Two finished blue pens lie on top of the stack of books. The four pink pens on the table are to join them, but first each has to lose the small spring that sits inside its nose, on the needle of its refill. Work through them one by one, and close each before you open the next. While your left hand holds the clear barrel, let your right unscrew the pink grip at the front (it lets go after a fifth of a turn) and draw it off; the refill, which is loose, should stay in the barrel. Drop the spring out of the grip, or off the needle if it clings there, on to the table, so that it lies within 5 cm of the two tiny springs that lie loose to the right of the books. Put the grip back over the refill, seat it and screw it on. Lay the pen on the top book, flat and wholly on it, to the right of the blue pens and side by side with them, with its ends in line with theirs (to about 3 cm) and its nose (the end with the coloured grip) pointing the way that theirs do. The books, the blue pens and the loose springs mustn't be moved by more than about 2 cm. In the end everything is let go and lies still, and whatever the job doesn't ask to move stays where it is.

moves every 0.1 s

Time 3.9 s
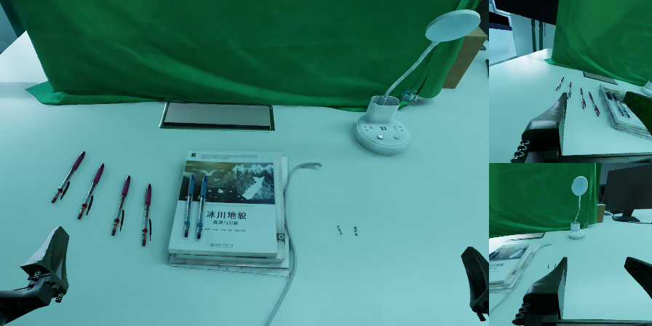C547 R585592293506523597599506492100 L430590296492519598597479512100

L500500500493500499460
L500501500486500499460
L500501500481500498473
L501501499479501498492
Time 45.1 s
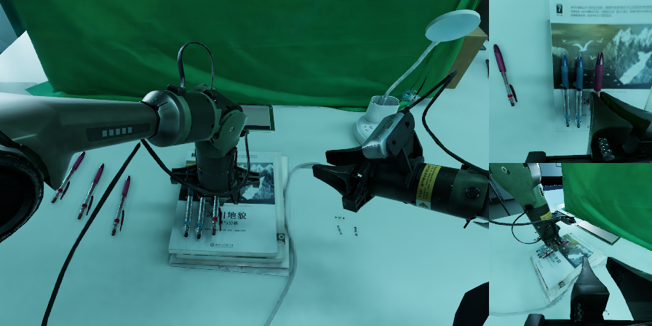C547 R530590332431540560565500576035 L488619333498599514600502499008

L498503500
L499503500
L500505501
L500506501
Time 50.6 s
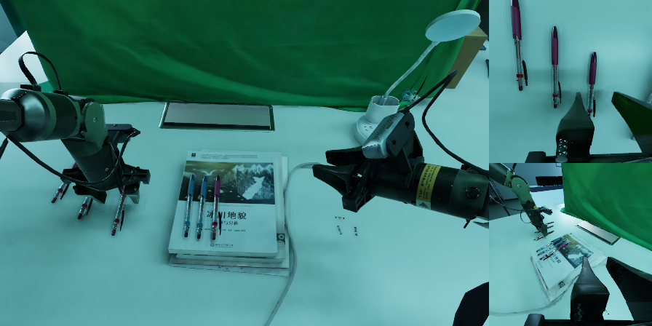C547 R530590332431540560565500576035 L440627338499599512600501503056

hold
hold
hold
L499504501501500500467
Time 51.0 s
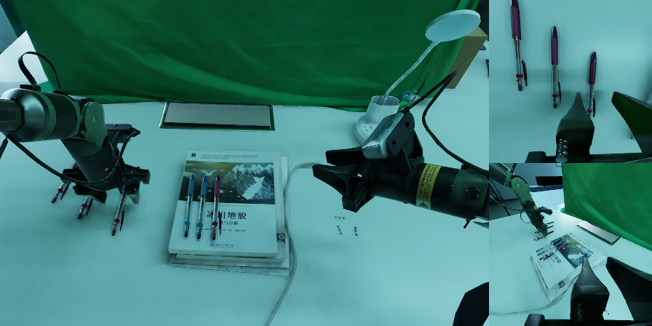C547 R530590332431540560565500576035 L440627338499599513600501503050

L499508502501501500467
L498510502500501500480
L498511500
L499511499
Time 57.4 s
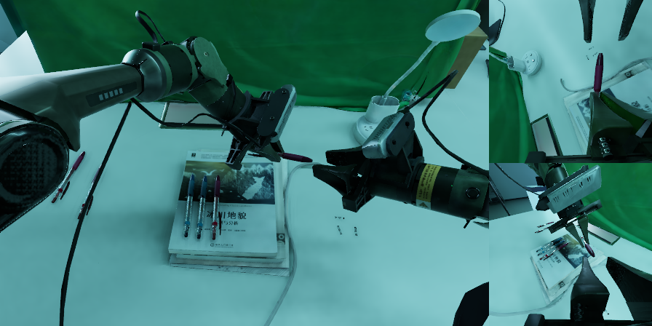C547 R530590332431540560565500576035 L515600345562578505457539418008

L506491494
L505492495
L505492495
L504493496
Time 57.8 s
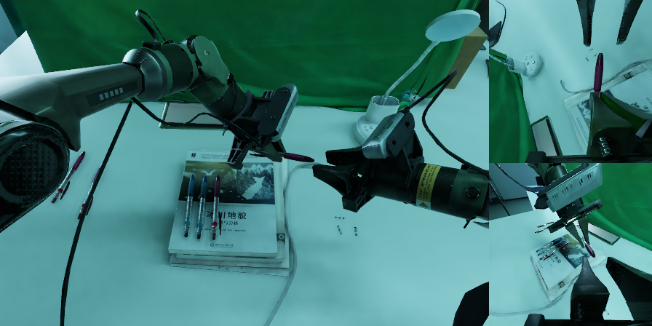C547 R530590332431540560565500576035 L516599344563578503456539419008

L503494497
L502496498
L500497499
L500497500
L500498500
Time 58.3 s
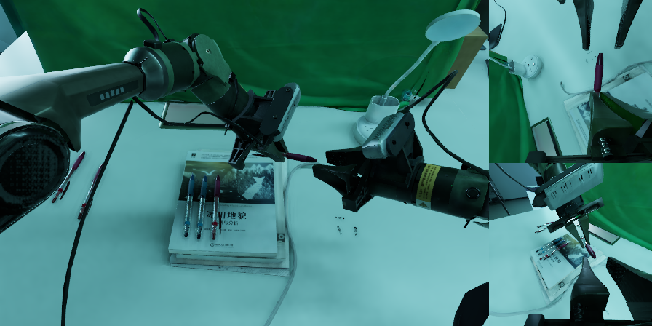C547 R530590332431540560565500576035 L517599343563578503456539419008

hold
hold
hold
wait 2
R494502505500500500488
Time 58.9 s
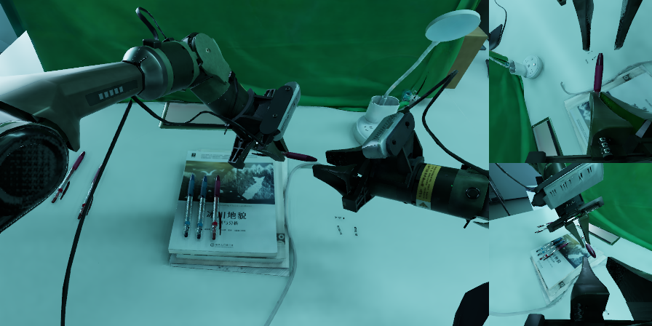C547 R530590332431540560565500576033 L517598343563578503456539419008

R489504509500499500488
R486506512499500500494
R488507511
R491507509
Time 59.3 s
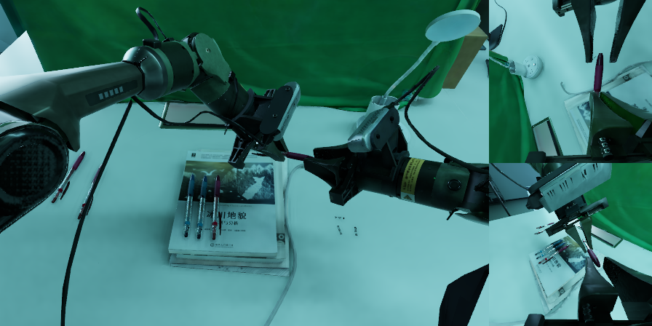C547 R526591335430540559565501576024 L517598343563578503456539419008

R493506508
R493506507
R493506507
R493506507
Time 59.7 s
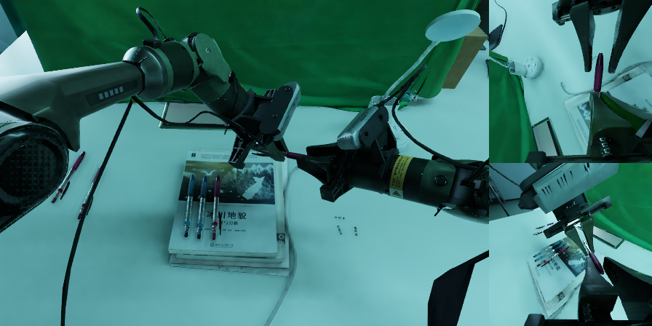C547 R524592337430540560565501576024 L517598343563578503456539419008

R494506506
R497505504
R499504503
R500504502
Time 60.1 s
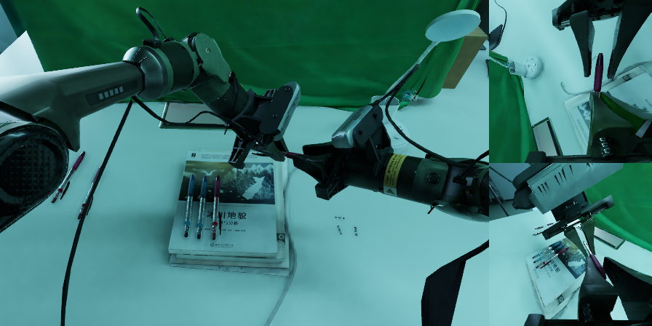C547 R523592338430540560565501576024 L517598343563578503456539419008

R500504501
R500504501
R500503501
R500503501
hold
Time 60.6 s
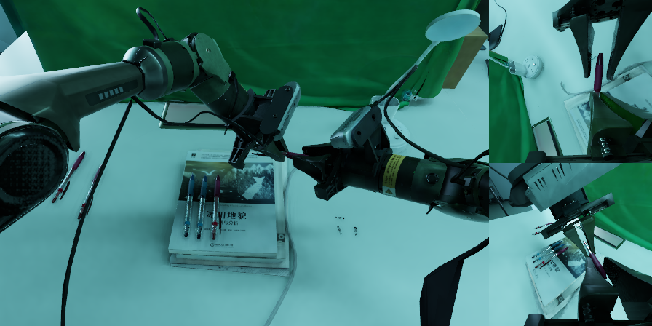C547 R523593338431540560565501576024 L517598343563578503456539419008

hold
hold
hold
hold
R500500500500500500476
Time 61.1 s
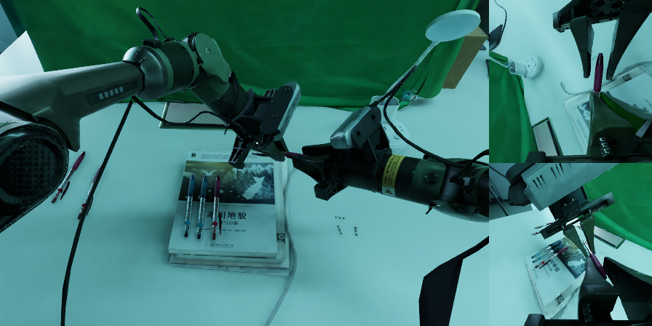C547 R523593338430540559565501576017 L517598344563577503456539419008

R500500500500500500476
R500500500500500500490
R500500500500500500491
R500500500500500500491
R500500500515492488491
R500500500530484475491
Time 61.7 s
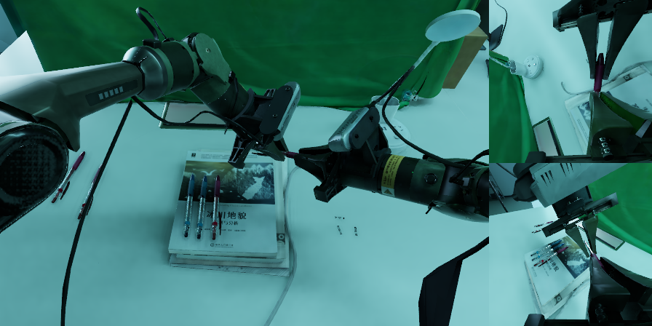C547 R522593338430540559561490578010 L517598344563577503456539419008

R500500500541478466490
R500500500545476463491
R500500500546475462490
R500500500546475462491
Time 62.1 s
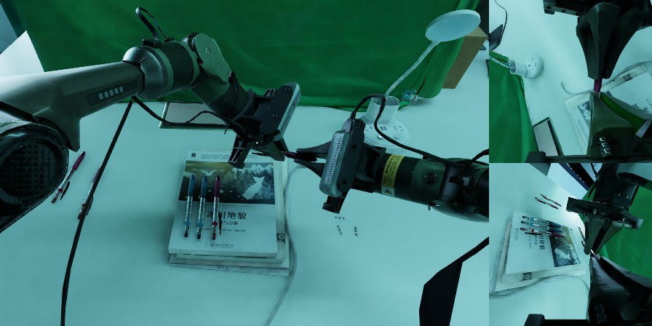C547 R522593338430540560523434571010 L517598344563577503456539419008

R500500500546475462491
R500500500546475462491
R504498497531483474491
R507496494516492487491
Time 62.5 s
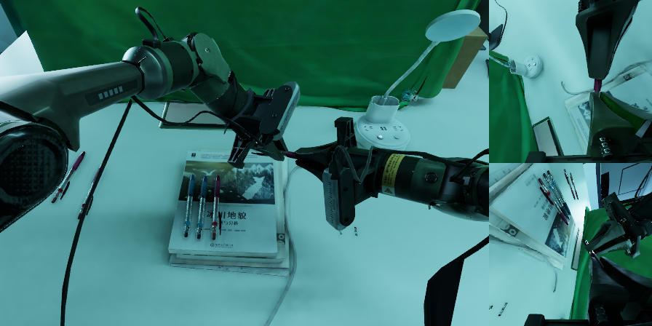C547 R522593338430540559480409537010 L517598344563577503456539419008

R513493489505497496491
R518491485
R522488483 L498501502
R521488482 L497501502
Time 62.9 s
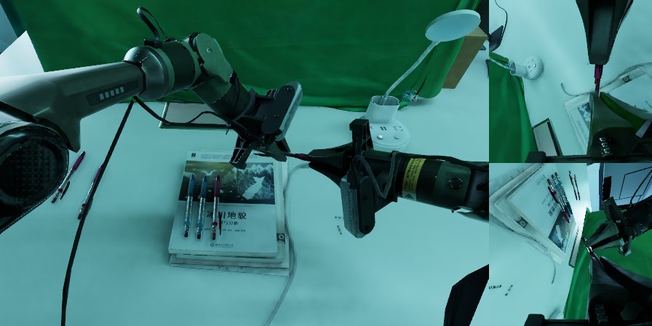C547 R528590334430540559476409533010 L517598343564577503456539419008

R517490485 L497501502
R514492487 L497501502
R512493488 L498501502
R510494489 L499501501
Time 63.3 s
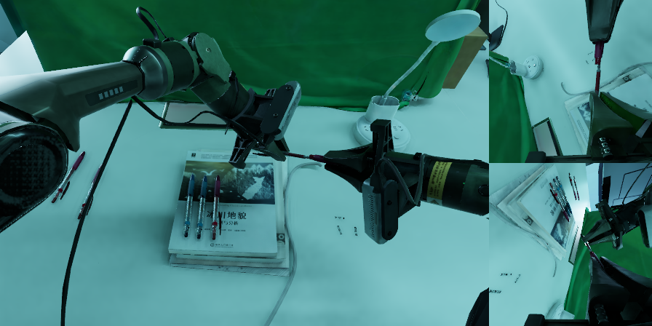C547 R532587330430540560476409533010 L517598343564577503456539419008

R509495490
R507496490
R506496490
R506496490
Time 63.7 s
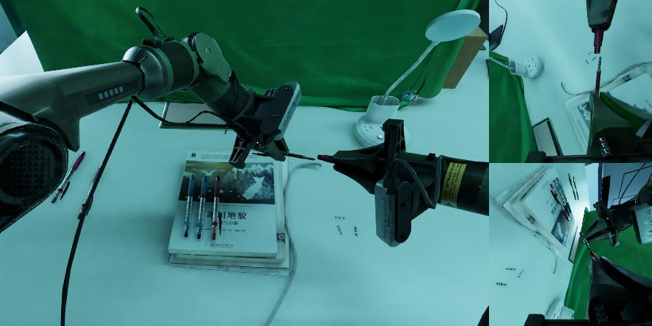C547 R535586329431539560476408533010 L517598343563577503456539419008

R506497490
R504499492
R501500493
R500500495
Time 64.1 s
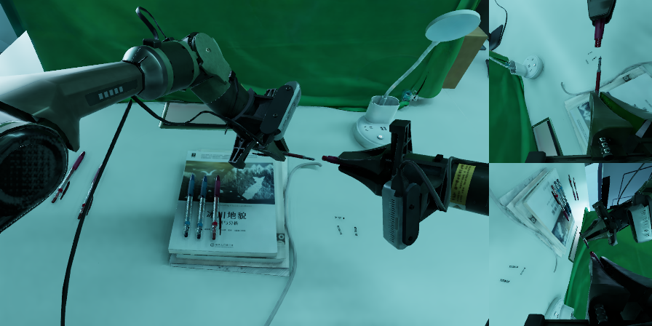C547 R536585328430539560476408533010 L517598343563577503456539419008

R500500495
R500500495
R500500495
R500500496
R500500498
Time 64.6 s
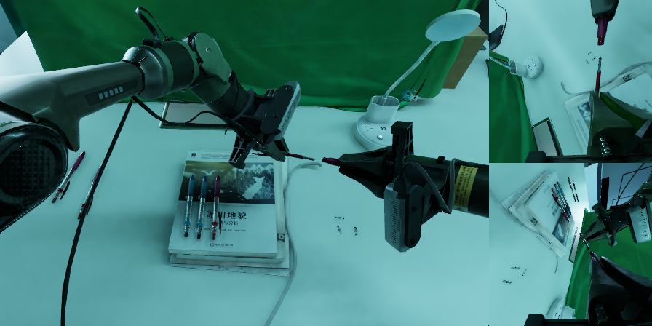C547 R536585327430539560477409533010 L517598343563577503456539419008

hold
hold
hold
R513496503503507502491 L510508498506502504493
R526492506506513504491 L519517496511505507493
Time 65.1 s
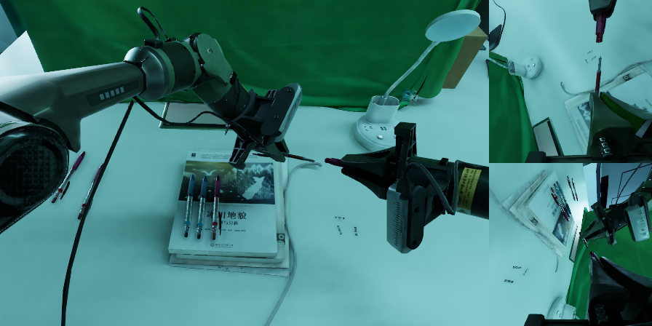C547 R538585326431538562480408534010 L518599343562579504454540421008

R536488509508517506491 L529524494516507510493
R540486511510519506491 L533528494518508510493
R541484511510520507491 L534530494519508511493
R541484511510520507491 L533530495518507511493
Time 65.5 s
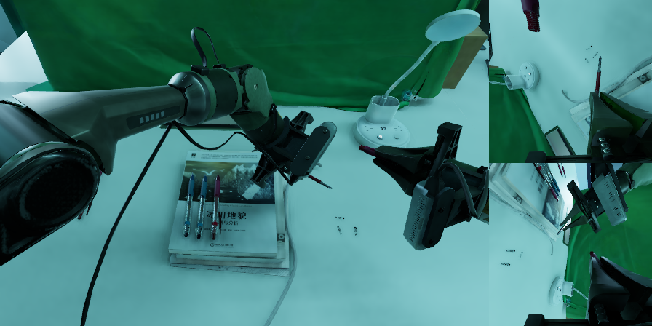C547 R551581329444527579493404528010 L528607340553584513440548436008

R542484511510520507491 L533529495519507510493
R542484511510520507491 L533528495519507510493
R529488508508514504491 L533526495519507510493
R515492504505507502491 L532525495519506510493
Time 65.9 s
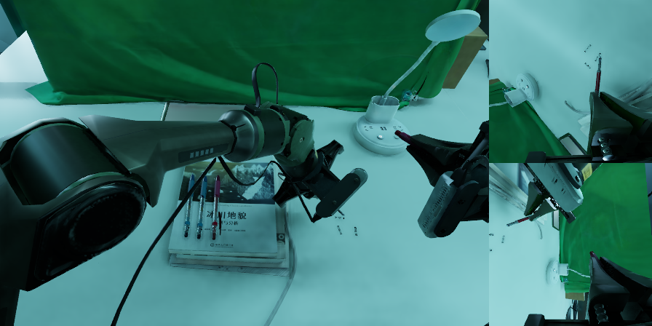C547 R563577332459517590503402520010 L537618337543587526427550453008

R505496502502503501491 L525515498519504509493
R502498501 L519506500518502508493
L514498501517501507493
L512496501517500507493
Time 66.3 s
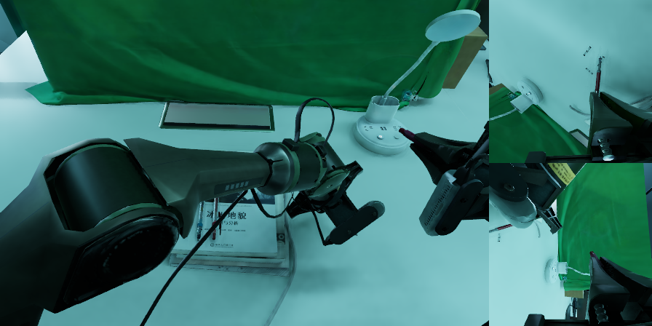C547 R563577332461515591504402519010 L541621336534585541420548465008

L511496499516500508493
L509497498515500508493
L506498498510500506493
L504498500505500502493
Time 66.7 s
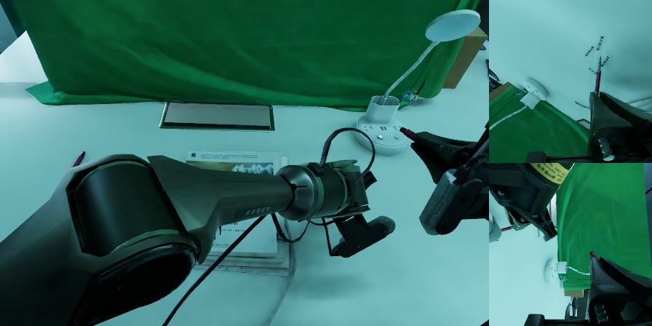C547 R564577332461515591504402518010 L543621336527581552415546473008

L503498500
L503498500
L493488503497498496493
L483477506494497493493
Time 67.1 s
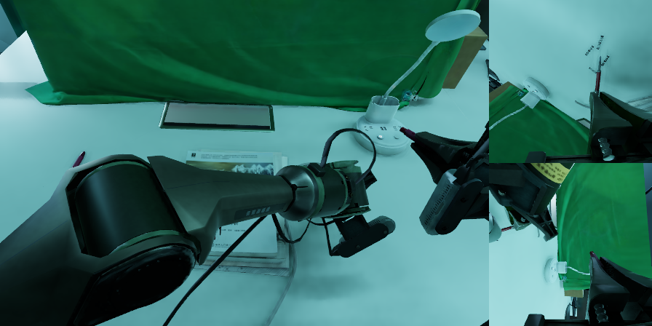C547 R564577332461515591504402518010 L543620336527581552416546472008

L482476506493497492493
L479472508492497491493
L477471509491497490493
L476468507490498488493
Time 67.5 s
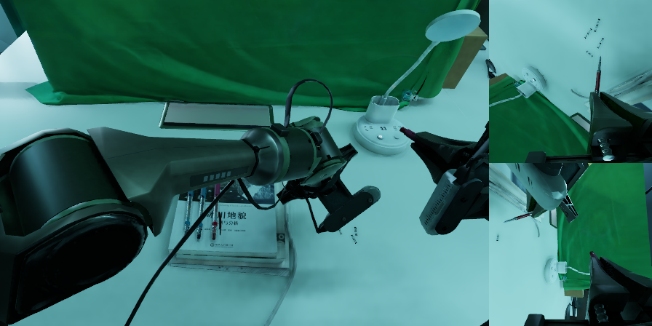C547 R564577332461515591504402518010 L534611339532583545422550463008

L483476505493499491493
R489500496500496499491 L482476505493498491493
R478500493500492499491 L479474505492498491493
R470500490500490500491 L473470506490497490493
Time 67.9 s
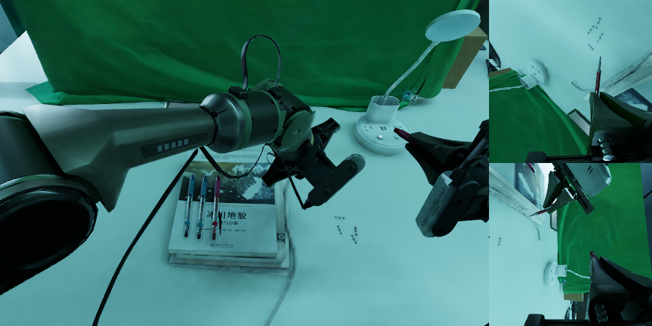C547 R560576331457515589503402518010 L528603342539583539428554457008

R477501492500493500491 L480477504492498493493
R473501491500491500491 L480476505492498492493
R468501489500489500491 L479473505491498491493
R464501488500488499491 L478468506491498490493
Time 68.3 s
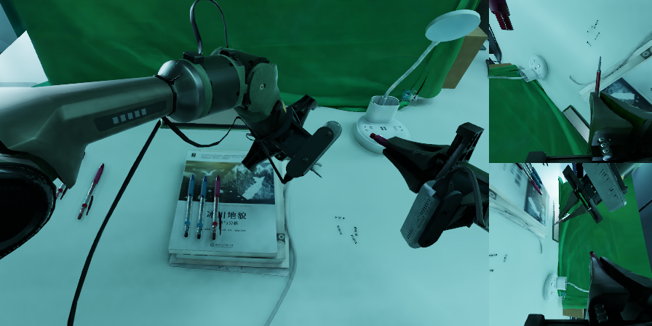C547 R550576328447515583501402518010 L520596344544584532434554449008

R471501491500490499491 L482471506493498491493
R476501495500493500491 L490474502496498494493
R479501498499494500491 L497476498497499495493
R480500500500495500491 L500477496498500496493
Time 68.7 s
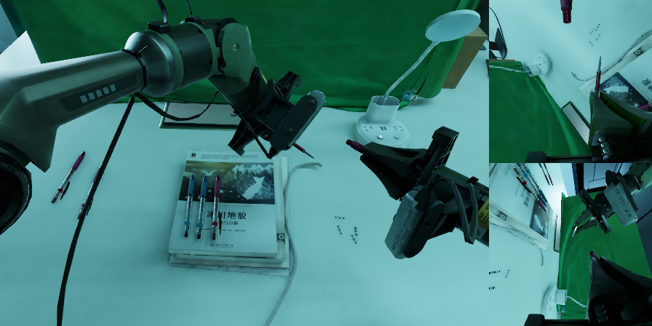C547 R541577325439515578500402518010 L517589345548583528438555444008

R483500501500495500491 L500478497498499496493
R487500501500496499491 L499481498498499497493
R489500501500497500491 L499484498498499497493
R489500501500497500491 L499485498498498497493
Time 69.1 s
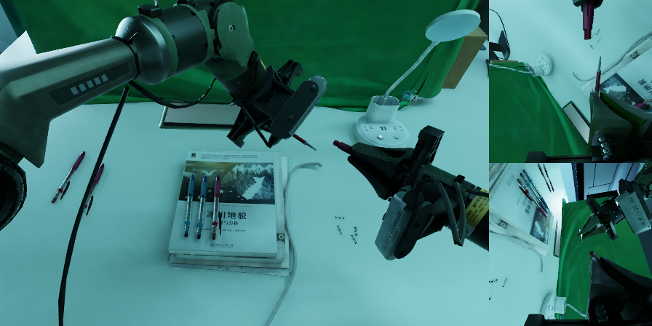C547 R537577324436515575499402518010 L516584345550583527439555443008

R490500502 L500485498499498497493
R490499502500497500491 L500485499499498497493
R491499502 L500486499499499497493
R494500502 L500489499
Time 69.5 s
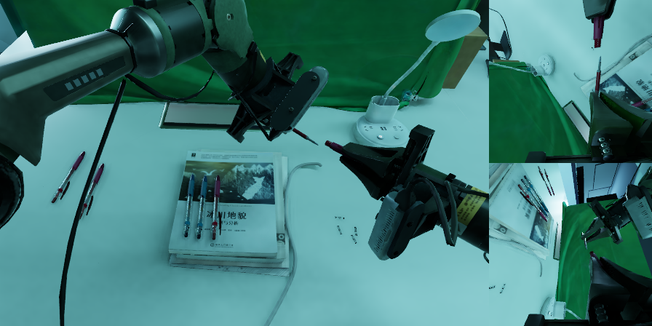C547 R534577324434515573498402518010 L516582344550582526439555443008

R497500502 L500492499
R499501503 L500493500
R499500503 L500494500
R499500503 L500494500
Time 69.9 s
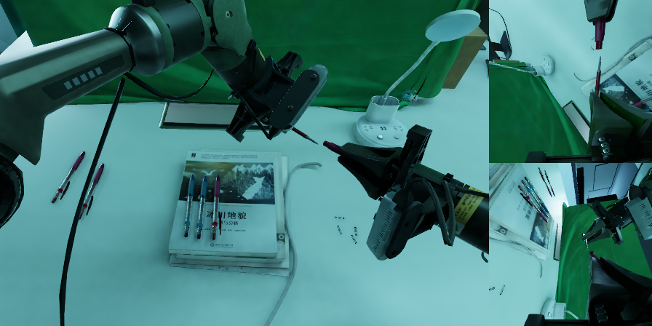C547 R533577324433515573498402518010 L516581344550582526440555442008

L501493500
L500495500
L500496500
hold
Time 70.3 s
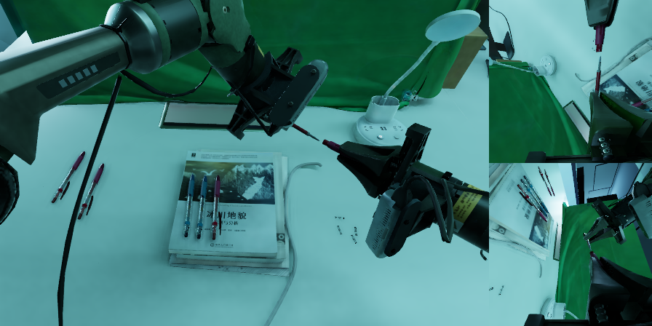C547 R533577325433515573498402518010 L516580344552582526441556442008

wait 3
R499501500
R498501500
R497501501
R497500502
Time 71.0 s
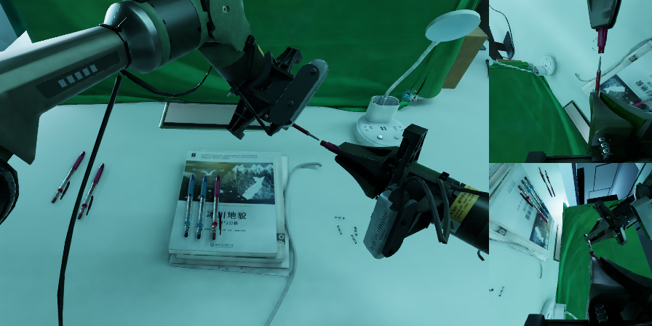C547 R532577325433515573498402518010 L516580344552582526441556442008

R496500503
R496500505
R495500506
R495500507
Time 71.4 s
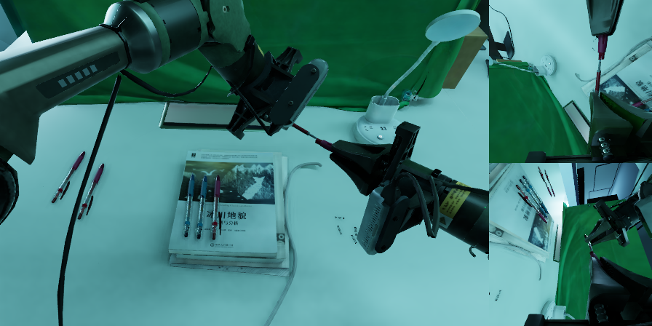C547 R531577326433515573498402518010 L516580344552582526441556442008

R497500504
R499500502
hold
hold
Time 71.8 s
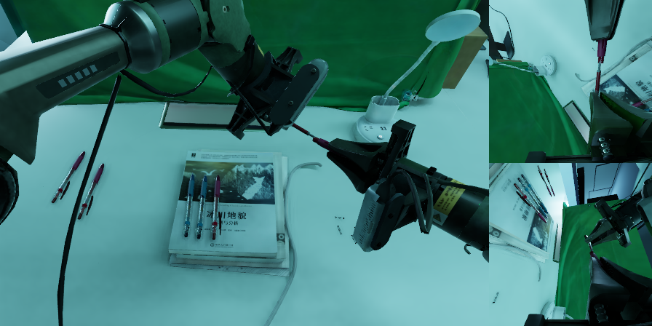C547 R530577327433515573498402518010 L516580344552582526441556442008

R499499502
R498499503
R497500504
R497500504
R496499504
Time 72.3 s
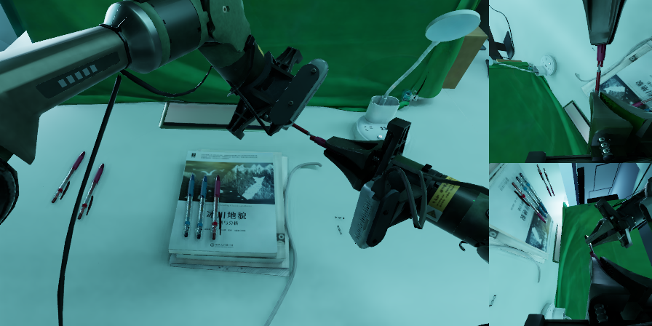C547 R529578328433515573498402518010 L516580344552582526441556442008

R495497504
R494496504
R496497503
R496498504
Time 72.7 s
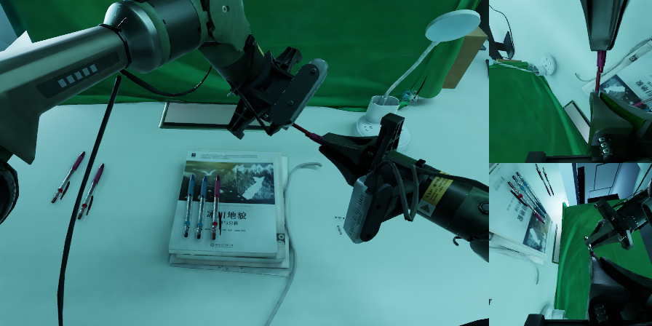C547 R528577330433516573498402519010 L516580344552582526441556442008

R495499505
R495499505
R495498504
R495498504
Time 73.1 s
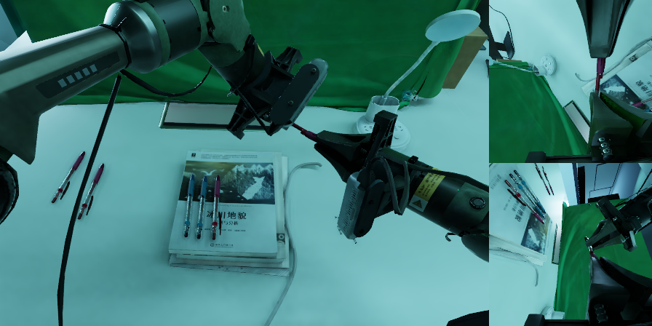C547 R526577331434516573497402519010 L516580344552582526441556442008

R497498503
R499498503
R500498502
R500498502
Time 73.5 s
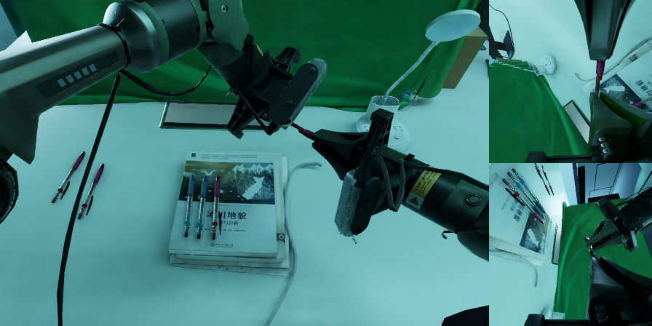C547 R525577332434516573497402519010 L516580345552582526441556441008

R500498502
R500498503
R500498503 L502501499
R501498503 L502500499
R499499503503500503491 L502500498
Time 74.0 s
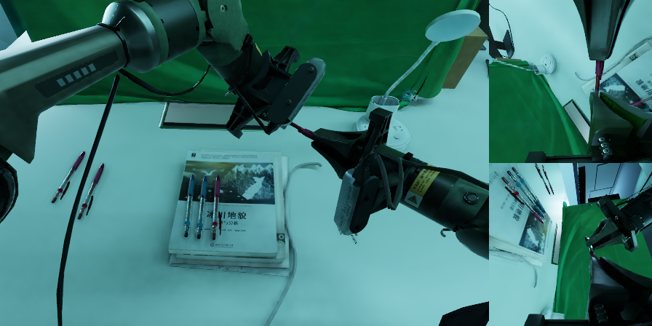C547 R525578333433516573497402519010 L516580345551582527441556441008

R497500502506500506491 L502500498
R496500503508500507491
R496502503507500507491
R496501503505500506491
